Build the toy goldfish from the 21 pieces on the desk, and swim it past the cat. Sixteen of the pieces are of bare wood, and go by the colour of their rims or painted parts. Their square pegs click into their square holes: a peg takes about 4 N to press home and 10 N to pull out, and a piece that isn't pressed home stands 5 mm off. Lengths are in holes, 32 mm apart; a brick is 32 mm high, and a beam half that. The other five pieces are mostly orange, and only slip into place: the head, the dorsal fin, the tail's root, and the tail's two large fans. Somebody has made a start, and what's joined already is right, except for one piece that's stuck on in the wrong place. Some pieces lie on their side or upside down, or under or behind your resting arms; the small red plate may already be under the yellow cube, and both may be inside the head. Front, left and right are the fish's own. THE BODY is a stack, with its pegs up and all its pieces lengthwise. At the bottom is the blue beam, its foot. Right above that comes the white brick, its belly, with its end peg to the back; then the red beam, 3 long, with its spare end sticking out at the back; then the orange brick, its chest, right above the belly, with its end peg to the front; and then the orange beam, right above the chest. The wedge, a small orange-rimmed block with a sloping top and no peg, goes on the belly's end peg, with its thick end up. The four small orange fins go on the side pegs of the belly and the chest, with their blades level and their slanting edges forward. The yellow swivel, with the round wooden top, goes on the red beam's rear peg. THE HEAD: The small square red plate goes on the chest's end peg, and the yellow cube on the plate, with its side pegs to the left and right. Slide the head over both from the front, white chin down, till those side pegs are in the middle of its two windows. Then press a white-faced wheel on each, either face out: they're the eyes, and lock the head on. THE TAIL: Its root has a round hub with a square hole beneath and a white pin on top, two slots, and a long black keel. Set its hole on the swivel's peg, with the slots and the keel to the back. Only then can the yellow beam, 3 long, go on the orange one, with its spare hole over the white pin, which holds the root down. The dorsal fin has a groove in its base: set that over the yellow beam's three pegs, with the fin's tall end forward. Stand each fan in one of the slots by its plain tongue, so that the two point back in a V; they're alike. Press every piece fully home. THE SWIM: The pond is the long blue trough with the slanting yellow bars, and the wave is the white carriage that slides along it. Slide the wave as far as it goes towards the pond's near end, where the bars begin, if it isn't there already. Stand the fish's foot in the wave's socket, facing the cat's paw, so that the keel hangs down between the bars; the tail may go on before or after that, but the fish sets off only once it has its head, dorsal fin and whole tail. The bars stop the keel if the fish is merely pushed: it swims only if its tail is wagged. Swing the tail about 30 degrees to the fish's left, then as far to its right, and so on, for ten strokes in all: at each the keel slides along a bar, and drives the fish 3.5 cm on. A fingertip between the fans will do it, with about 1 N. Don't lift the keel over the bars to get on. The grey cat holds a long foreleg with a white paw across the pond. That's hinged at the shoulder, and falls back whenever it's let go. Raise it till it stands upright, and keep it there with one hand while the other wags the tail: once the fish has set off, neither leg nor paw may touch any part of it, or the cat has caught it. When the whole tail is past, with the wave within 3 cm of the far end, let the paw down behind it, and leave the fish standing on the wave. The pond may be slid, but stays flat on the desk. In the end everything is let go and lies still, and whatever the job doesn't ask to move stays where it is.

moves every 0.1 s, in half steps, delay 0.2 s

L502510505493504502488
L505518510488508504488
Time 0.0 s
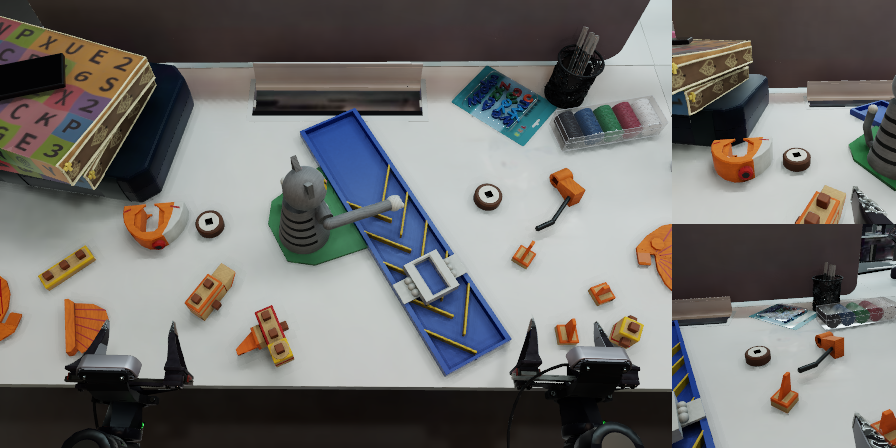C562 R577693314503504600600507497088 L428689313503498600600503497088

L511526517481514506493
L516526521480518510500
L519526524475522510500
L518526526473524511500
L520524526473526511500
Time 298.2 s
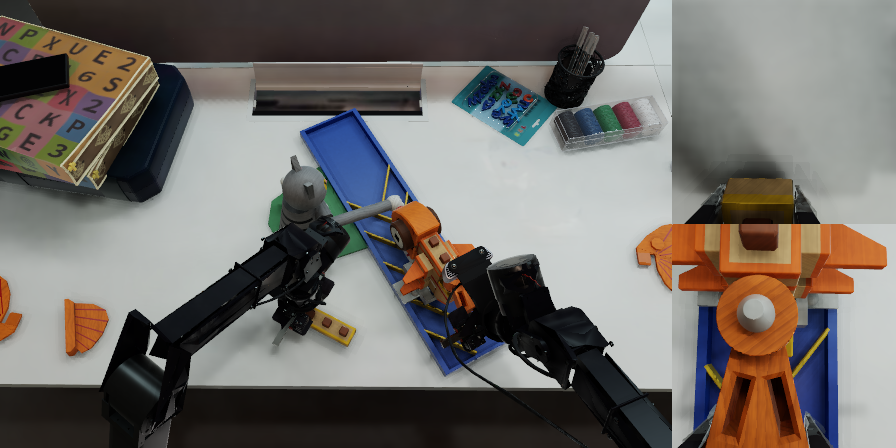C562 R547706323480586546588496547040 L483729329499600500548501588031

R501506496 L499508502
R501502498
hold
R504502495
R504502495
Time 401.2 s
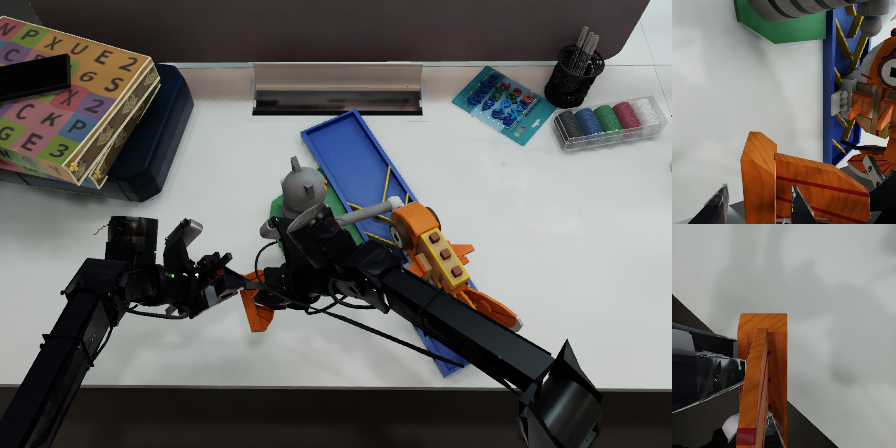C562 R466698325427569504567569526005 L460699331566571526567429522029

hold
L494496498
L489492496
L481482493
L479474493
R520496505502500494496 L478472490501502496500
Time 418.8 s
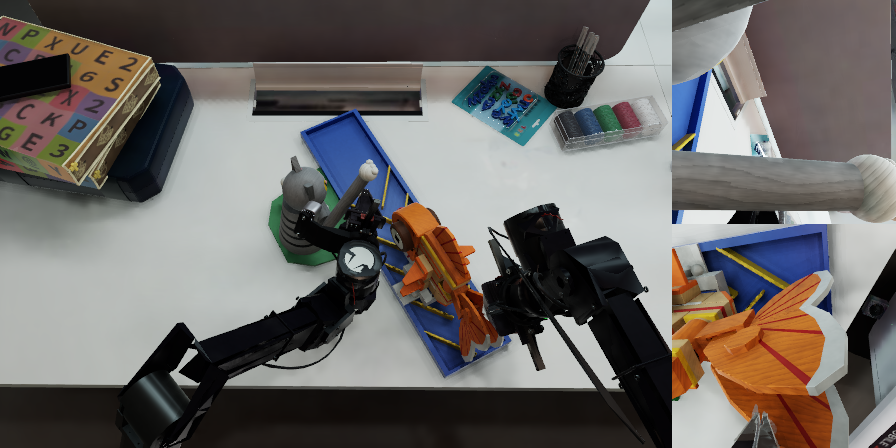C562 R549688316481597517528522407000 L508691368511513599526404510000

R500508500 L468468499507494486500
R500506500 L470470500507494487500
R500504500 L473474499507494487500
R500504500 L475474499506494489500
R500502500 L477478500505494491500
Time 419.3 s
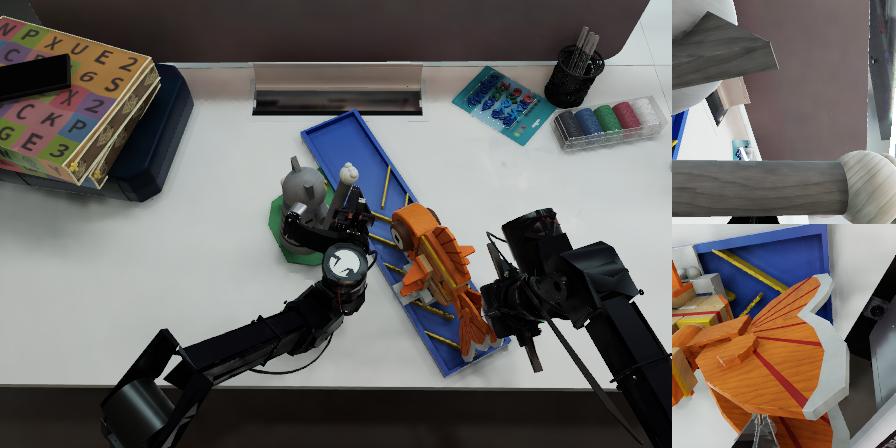C562 R549690316480597517528522407000 L504687367510509599520402506000

R500504500 L477478498505496491500
R499504502 L477480498504496489500
L481482500503496491500
L486484503504496495500
L488486504503496497500
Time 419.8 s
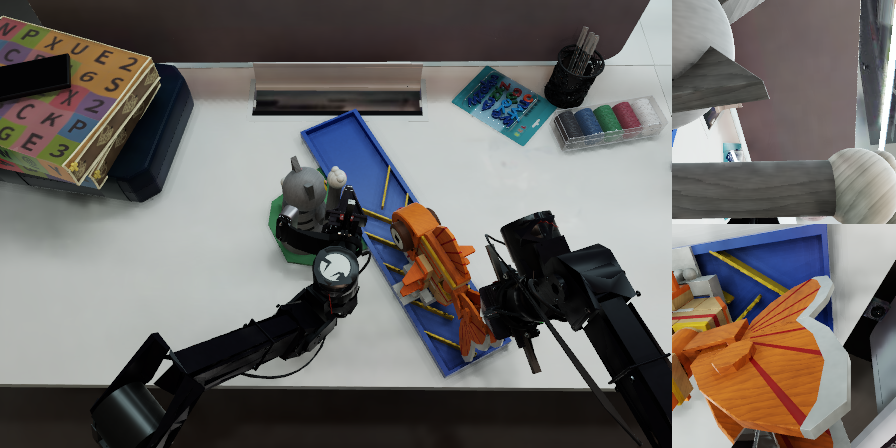C562 R549691316480597517528522407000 L502685366510506599516401505000

L488488504
L488488504
L489488502
L490490503
L493494502
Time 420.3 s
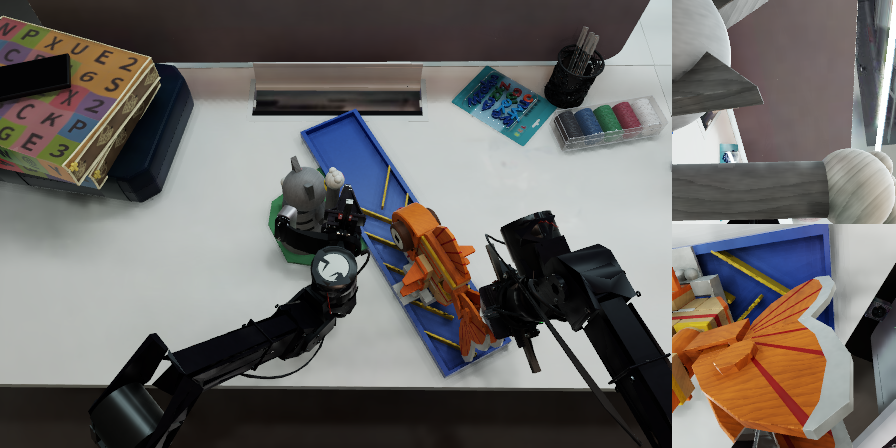C562 R549691316480596518528523407000 L501684366510505599514401504000

L495498502
L496498501
hold
hold
hold
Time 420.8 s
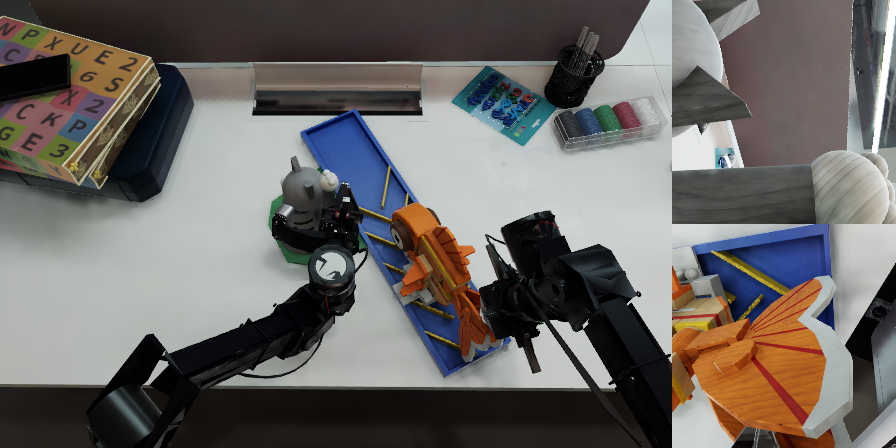C562 R549691316480596518528523407000 L500683366508504600513401503000

hold
R487500493
R474500489
R456500497
R446500508
R436500524
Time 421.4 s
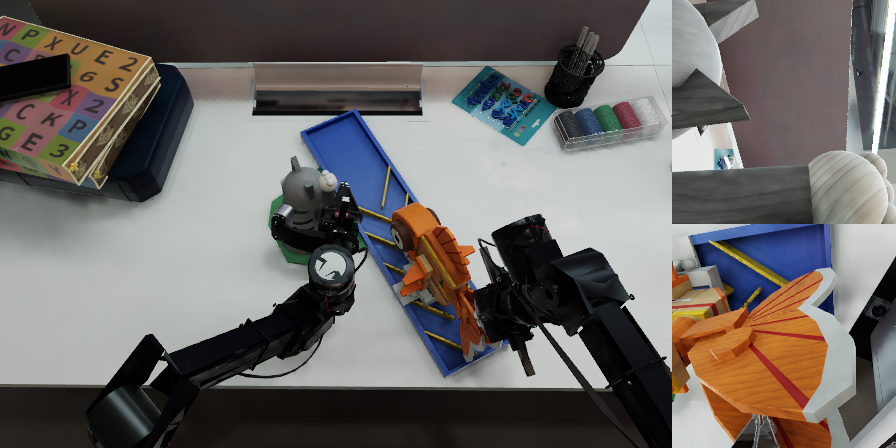C562 R546691315481596518529523407000 L500683366508504600513401503000

R431498533
R442498526
R459498515
R478498507
R490498503
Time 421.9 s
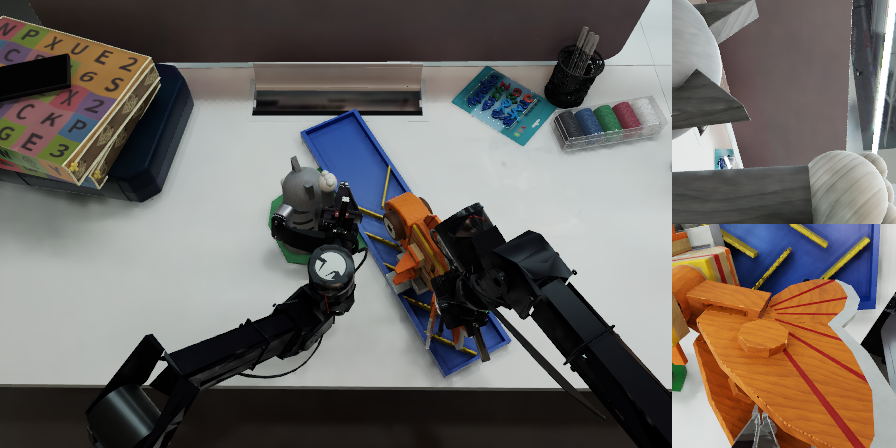C562 R533691320481597518529523407000 L500683366508504600513401503000

R515498493
R538500484
R558500493
R566500505
R547500504
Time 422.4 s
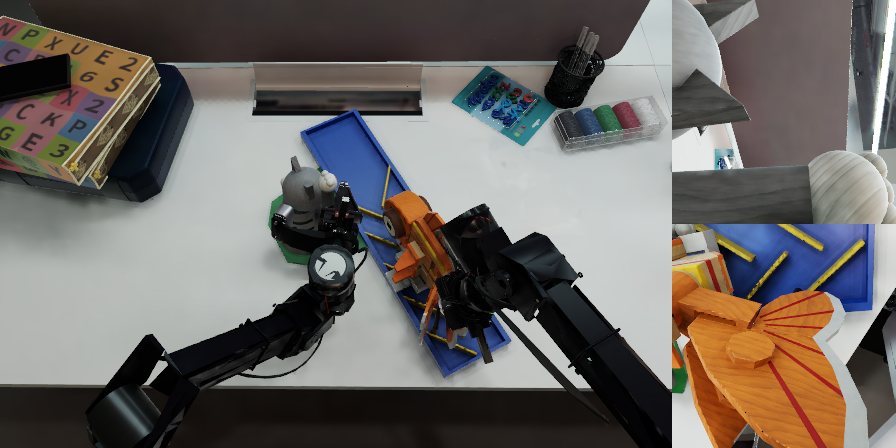C562 R537691320481596518527523406000 L500683366508504600513401503000

R541500510
R543500517
R538500543
R523500561
R508500548
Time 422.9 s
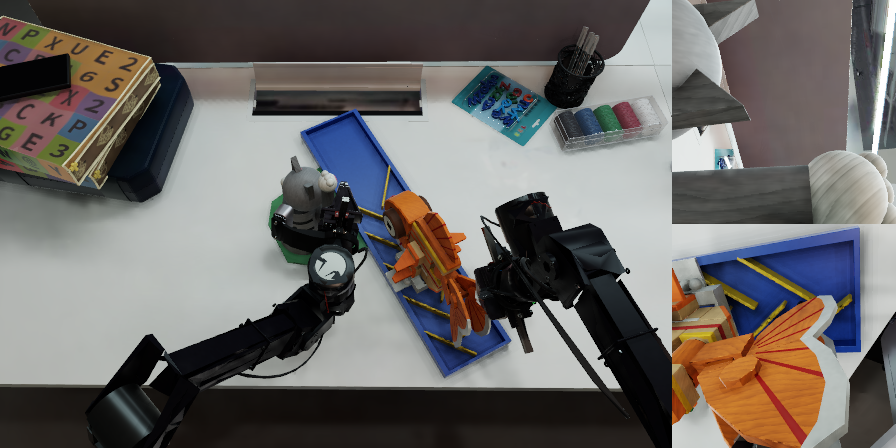C562 R548691323481596519526523406000 L500683366508504600513401503000

R510500550
R513498564
R512500551
R510500531
R506498525
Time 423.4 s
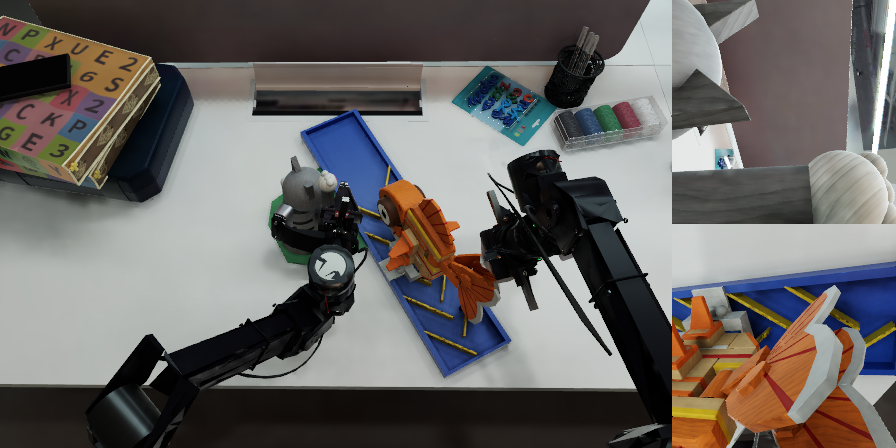C562 R552691338480596518527523407000 L500683366508504600513401503000

R503500516
R501502504
R494500476
R487500453
R466498446
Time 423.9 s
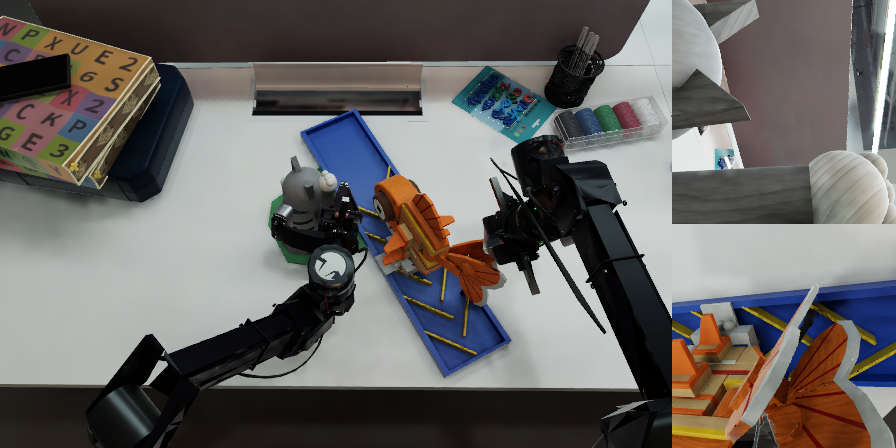C562 R553691342480596518527523406000 L500683366508504600513401503000

R450496448
R461500467
R457498476
R448500479
R432498493504502506500
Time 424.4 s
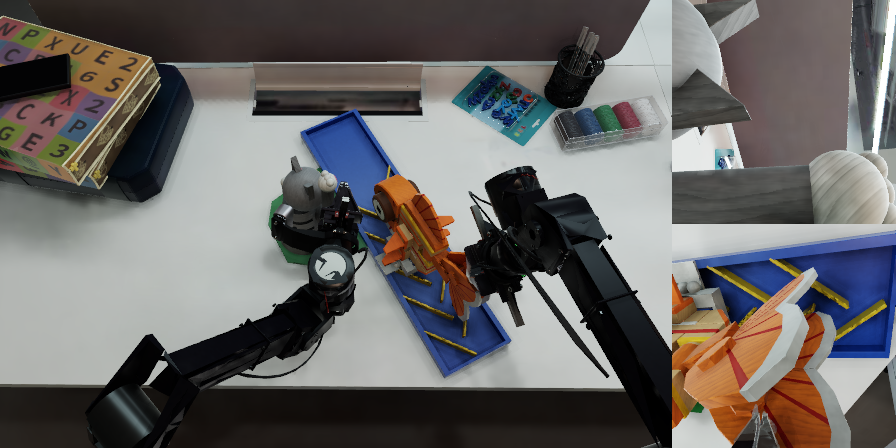C562 R546691331480596517530523407000 L500683366508505600513401503000

R438498514506504508500
R449498524507504509500
R453498524506500508500
R460496517504500508500
R466496513502500507500
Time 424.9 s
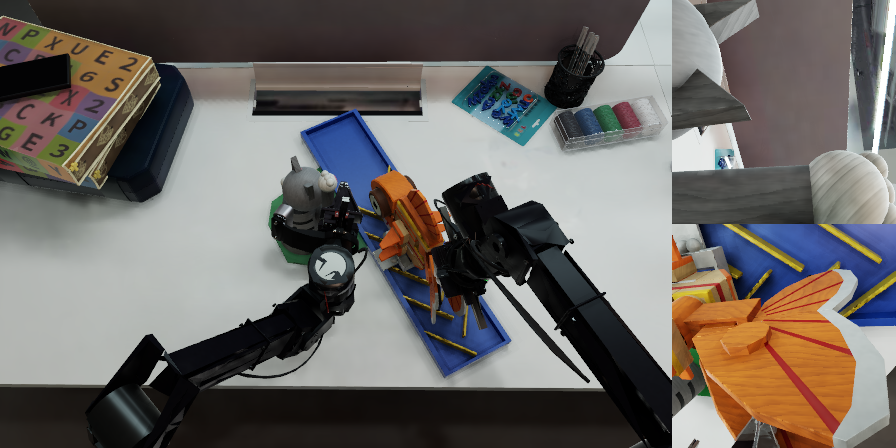C562 R533691332478595521527527408000 L500683366508505600513401503000

R471496511502500507500
R473498510502498505500
R479498505
R480498503
R478496503501500504500
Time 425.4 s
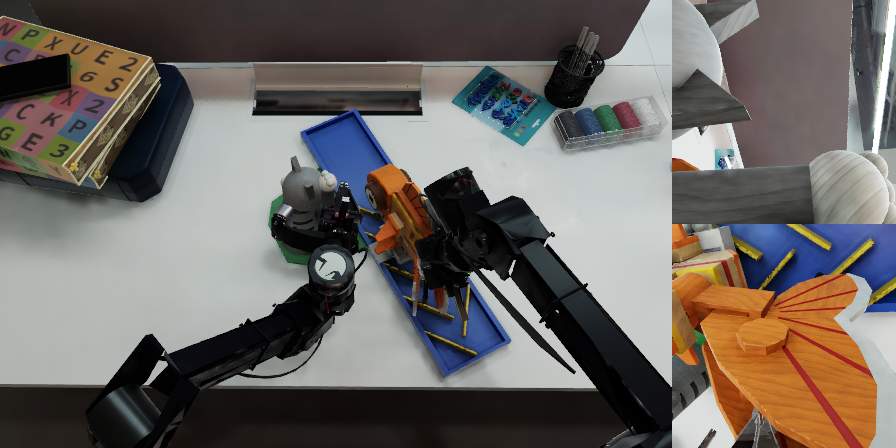C562 R528691335476594523526529408000 L500683366508505600513401503000

R475496504
R477496505
R484498503
R491498501
R493498502
